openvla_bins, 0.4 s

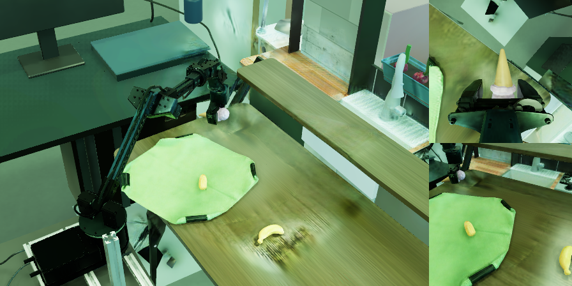R 7 -82 1551, 8 69 72, 33 -70 64, 56. Camera 918, 0 -79 -62

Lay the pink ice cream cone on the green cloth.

129 129 130 125 126 130 0
